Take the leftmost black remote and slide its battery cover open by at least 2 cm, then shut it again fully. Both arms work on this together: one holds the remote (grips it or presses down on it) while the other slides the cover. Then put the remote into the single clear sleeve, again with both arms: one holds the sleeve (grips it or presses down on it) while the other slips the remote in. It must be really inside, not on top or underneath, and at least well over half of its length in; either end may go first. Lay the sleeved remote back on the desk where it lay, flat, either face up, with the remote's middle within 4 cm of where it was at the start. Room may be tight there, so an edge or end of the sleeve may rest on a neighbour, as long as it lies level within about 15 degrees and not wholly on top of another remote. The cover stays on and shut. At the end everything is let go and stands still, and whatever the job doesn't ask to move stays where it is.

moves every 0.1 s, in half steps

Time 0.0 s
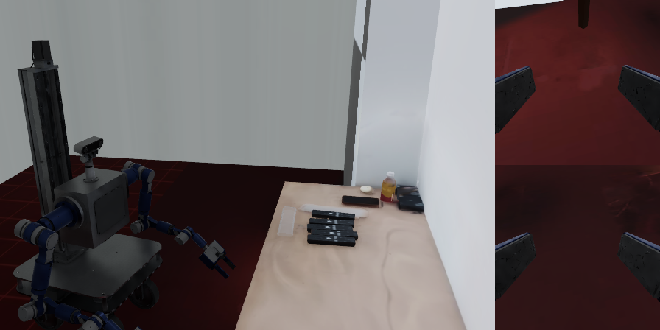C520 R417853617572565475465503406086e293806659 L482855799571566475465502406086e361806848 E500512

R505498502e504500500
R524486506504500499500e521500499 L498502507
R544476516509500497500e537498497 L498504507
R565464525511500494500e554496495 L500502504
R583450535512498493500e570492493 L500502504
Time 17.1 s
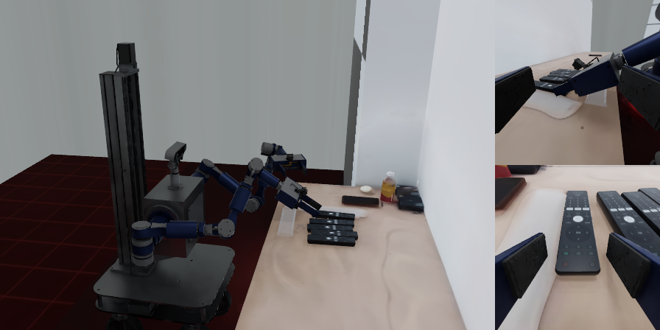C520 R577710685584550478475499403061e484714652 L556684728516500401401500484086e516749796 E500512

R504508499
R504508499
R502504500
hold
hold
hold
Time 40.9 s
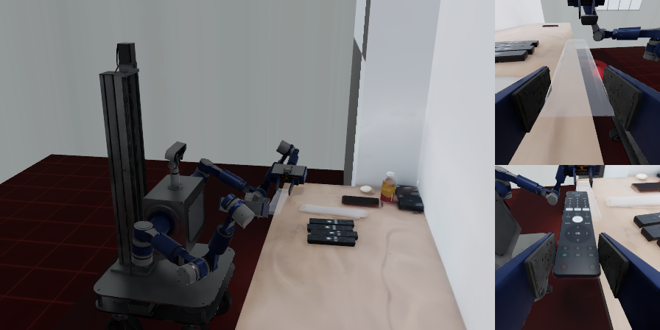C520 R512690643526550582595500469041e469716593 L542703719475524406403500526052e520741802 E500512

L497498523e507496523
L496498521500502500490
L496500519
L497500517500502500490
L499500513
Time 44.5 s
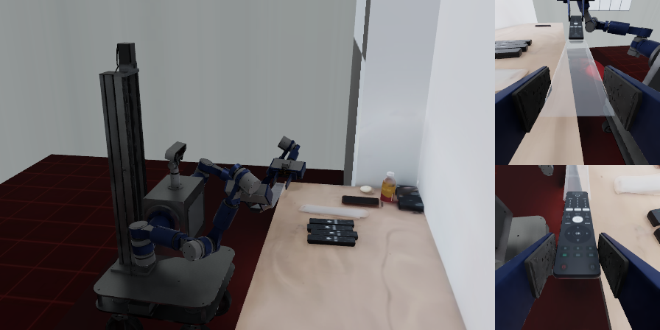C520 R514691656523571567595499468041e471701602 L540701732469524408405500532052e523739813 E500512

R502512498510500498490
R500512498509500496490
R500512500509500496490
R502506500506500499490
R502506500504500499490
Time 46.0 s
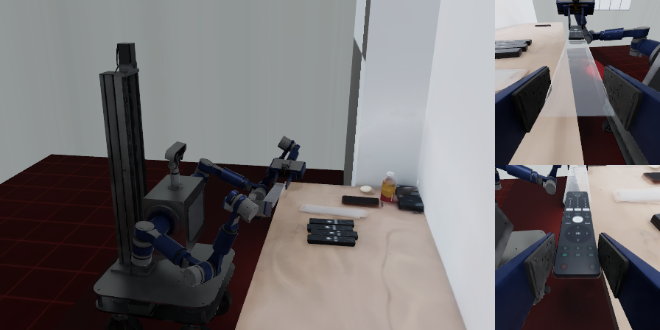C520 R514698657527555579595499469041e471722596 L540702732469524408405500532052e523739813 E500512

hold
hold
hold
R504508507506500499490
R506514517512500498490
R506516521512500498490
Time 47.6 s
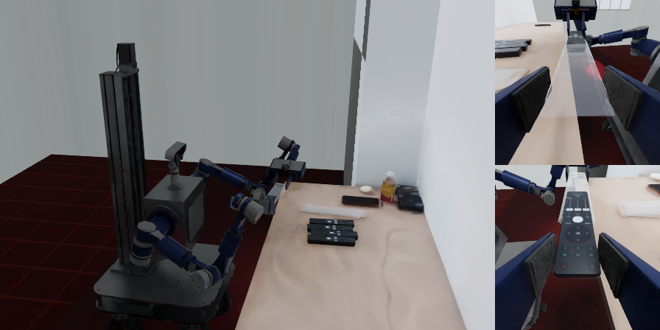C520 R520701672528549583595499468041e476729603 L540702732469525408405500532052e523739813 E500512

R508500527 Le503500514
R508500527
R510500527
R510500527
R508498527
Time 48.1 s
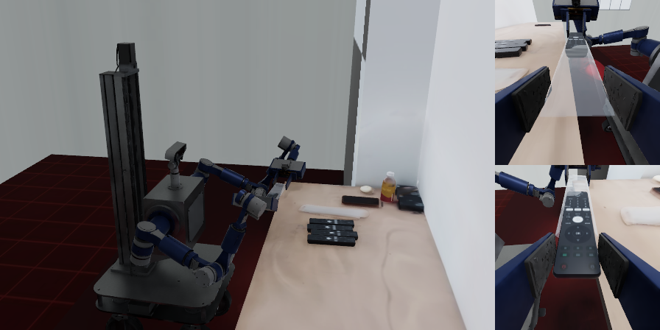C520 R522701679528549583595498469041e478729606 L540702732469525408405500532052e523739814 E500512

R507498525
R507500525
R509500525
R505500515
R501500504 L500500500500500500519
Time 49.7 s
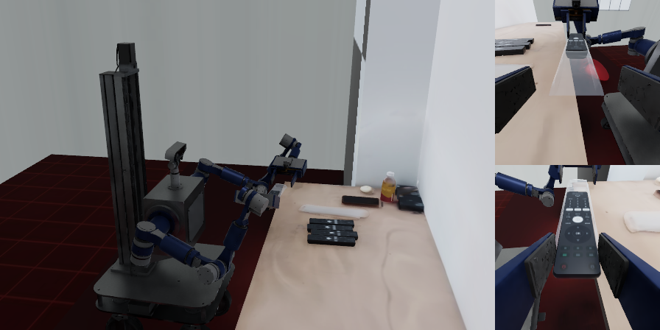C520 R524700685528549582595499468041e479728610 L542701739469525408405499532086e523737818 E500512

L506498519
R506500501500506500490 L506498519
R512500500500510502490 L508498521e501494524
R520502500500514500490 L508496519e501494524
R527502501500520500490 L506496519
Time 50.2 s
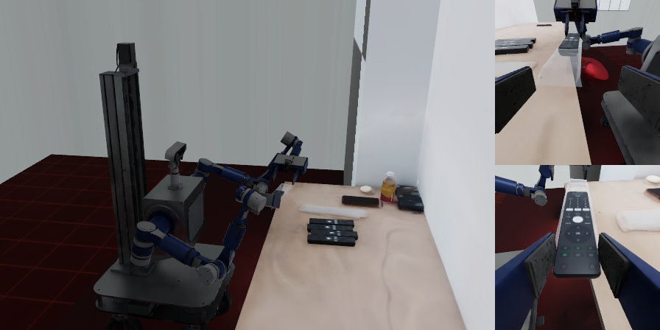C520 R527700685535549580592499460041e479728610 L544700744469525408405499532086e524736823 E500512

R529502500500522500490 L506498519
R529500500500520500490 L504500511
R529500500500520500490
R526502499500520500490 L500500502
R526502499500520500490
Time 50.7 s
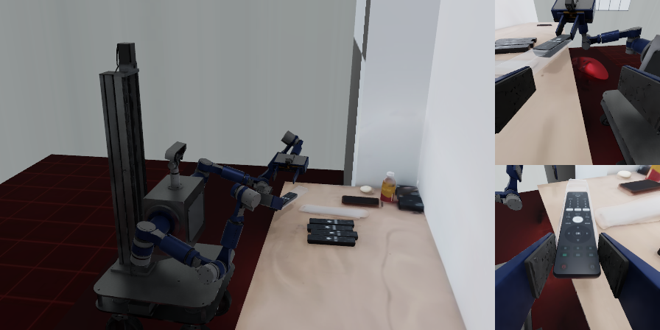C520 R534701685549549572583499444041e479729609 L545700746469525408405499532086e524735824 E500512

R529500500500522500490
R529500500500522500490
R527502501500520500490
R528502498500520500490
R528500498500520500490
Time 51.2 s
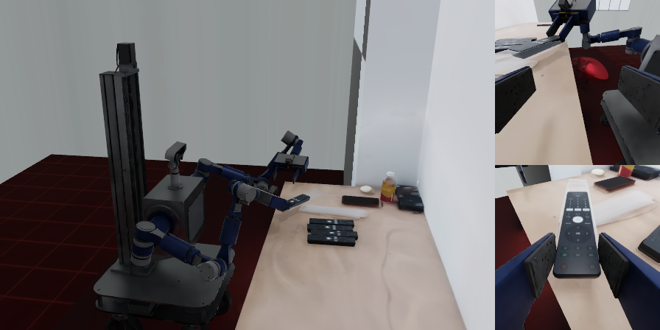C520 R543701684563549560568500427041e480727611 L545700746469525408405499532086e524735824 E500512

R527500501500520500490 Le500500512
R527500501500520500490 Le501500514
R529500500498520498490
R529500500498522498490
R526500499500522500490
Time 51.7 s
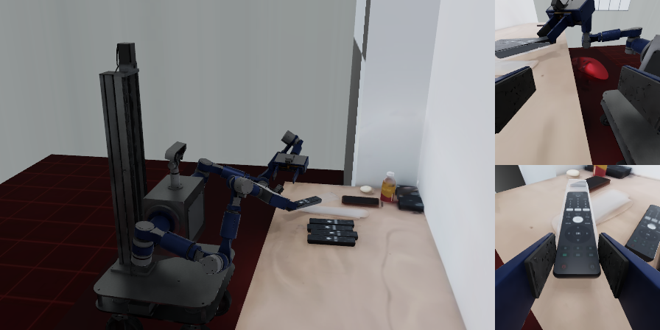C520 R550701684573549547554499416041e481724614 L545700747469525408405499532086e524735826 E500512

R526502499500520500490
R527502501500520500490
R527500501500520500490
R527500501500520500490
R527502501500520500490
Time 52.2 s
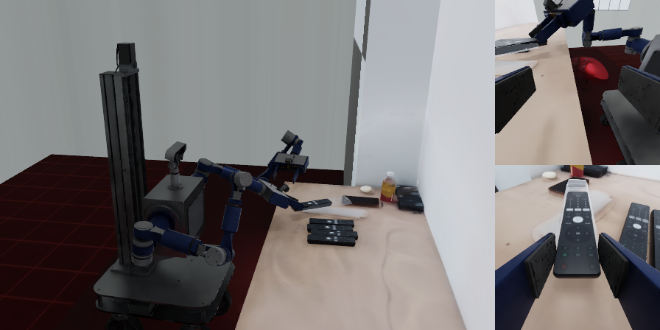C520 R558702683582549530535499406041e483721620 L545700747469525408405499532086e524735826 E500512

R527500501500522500490
R526500499500522500490
R527500501500520500490
R527500501500520500490
R527500501500520500490
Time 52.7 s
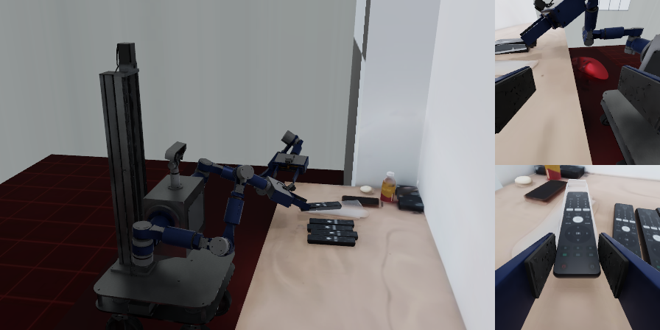C520 R565702683586549513515500401041e484716628 L545700747469525408405499532086e524735826 E500512

R527500501498520500490
R527502501498520500490
R525500501500520500490
R527500501500522500490
R527500501500520500490 Le500500510
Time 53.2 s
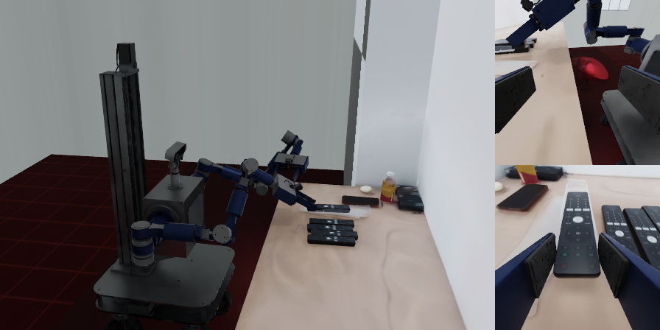C520 R573702682587550495495499400041e484711637 L545700746469525408405499532086e524735826 E500512

R523500501500518500490 Le500500512
R515500501500512500490
R513500501500510500490
R516500499500514500490
R515500501500512498490
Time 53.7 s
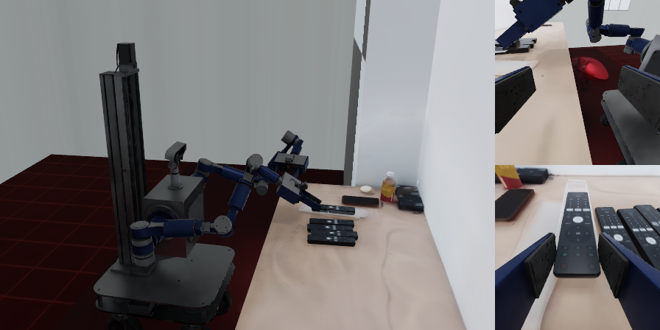C520 R577702682585550484482500402041e484708645 L545700747469525408405499532086e524734827 E500512

R513504501500510498490
R510510500500508500490
R508508500500506500490
R504508501
R500510502
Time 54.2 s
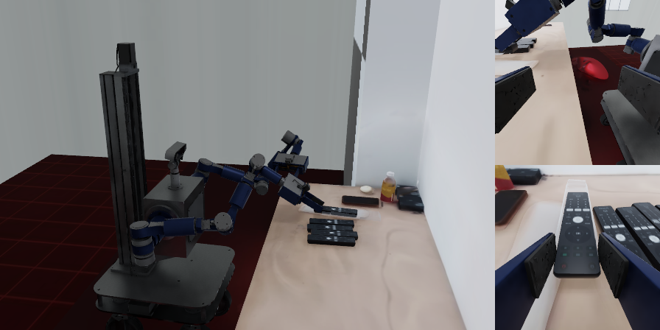C520 R579704682585549479476500403041e484707649 L545700747469525408405499532086e524734827 E500512

R500510500
R500510498
R500510500
R500510500
R500508500
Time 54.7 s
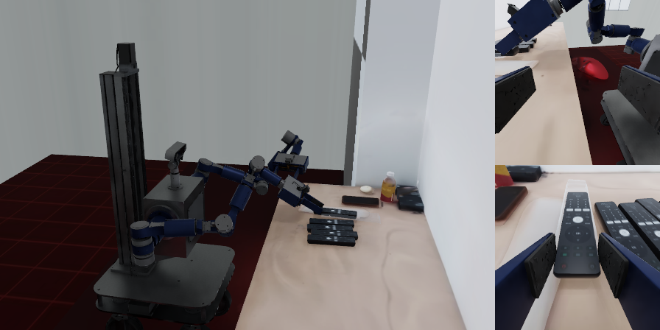C520 R579706683585549480477500403041e484709648 L545700747469525408405499532086e524734827 E500512

R500508500
R500508500
R500506500
R500508498
R502508498
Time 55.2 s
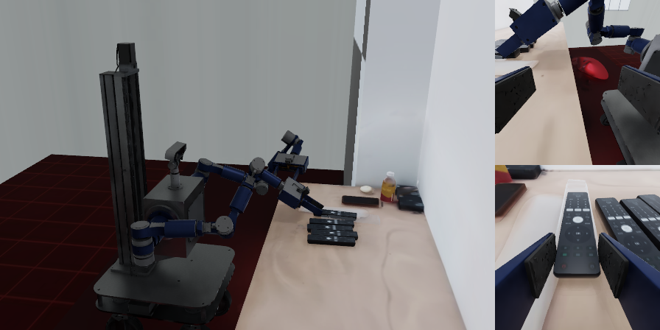C520 R579708683585549480477500403041e484710647 L545700747469525408405499532086e524734827 E500512

R502508500
R500508500
R500506500
hold
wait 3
R500500500500502500515
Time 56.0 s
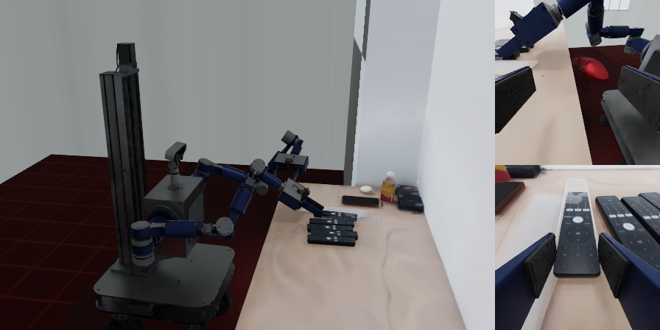C520 R580709683585549479477500403044e484711647 L545700747469525408405499532086e524734827 E500512

R500500500500502500515
R500500500500500500510
hold
hold
hold
R494488501500500500529
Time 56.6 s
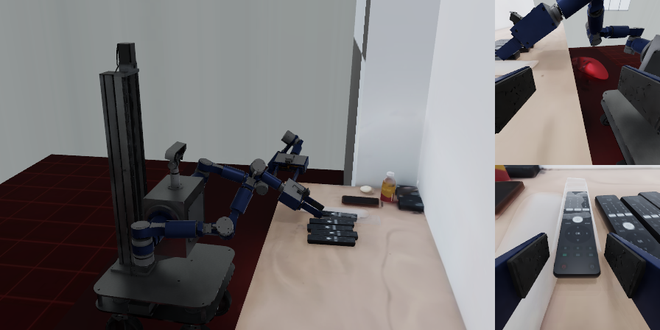C520 R580710682585549479476500403057e484711647 L545700747469525408405499532086e524734827 E500512

R488478502500500500529
R488476502500500500508
R489476504
R488474502
R488474502
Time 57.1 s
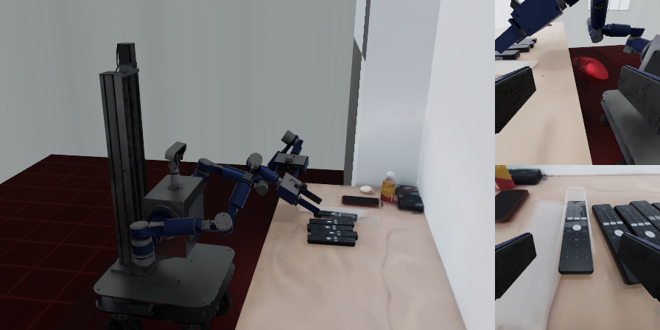C520 R576703683585549479476500403086e483707648 L545700747469525408405499532086e524734827 E500512

R492486502
R491488504
R487480505
R484476503
R484478503
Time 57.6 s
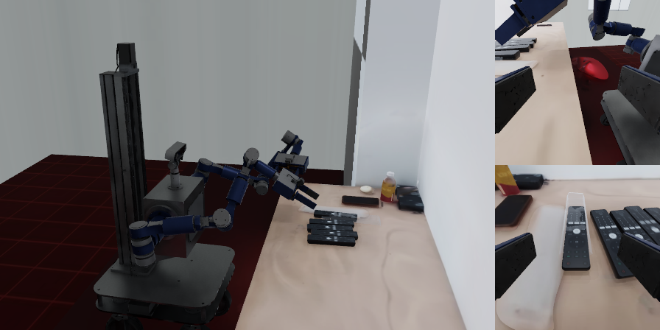C520 R573699684585549479476500403086e483704649 L545700747469525408405499532086e524734827 E500512

R485478505
R485478505
R486480503
R492490502
hold
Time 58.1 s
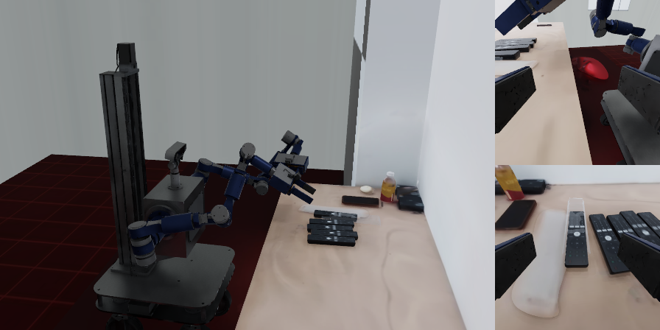C520 R570693685585549479476500403086e481700651 L545700747469525408405499532086e524734827 E500512

hold
hold
hold
hold
hold
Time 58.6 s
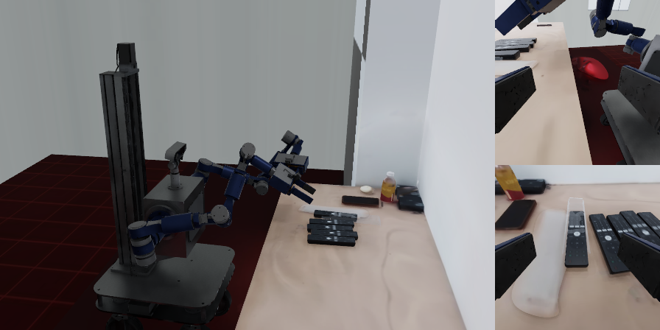C520 R570693685585549479476500403086e481700651 L545700747469525408405499532086e524734827 E500512

hold
hold
hold
hold
hold
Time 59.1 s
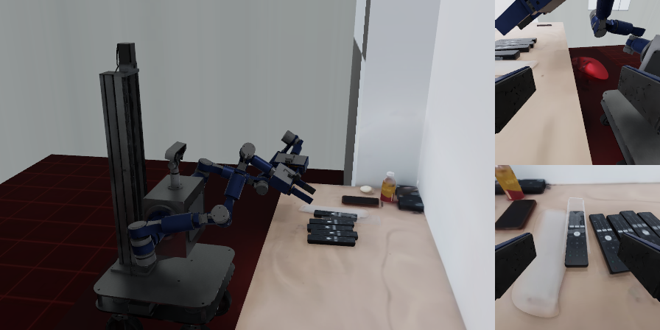C520 R570693685585549479476500403086e481700651 L545700747469525408405499532086e524734827 E500512

hold
hold
hold
hold
hold
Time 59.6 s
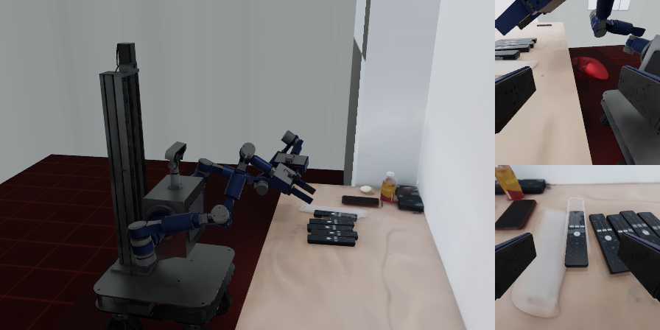C520 R570693685585549479476500403086e481700651 L545700747469525408405499532086e524734827 E500512

done
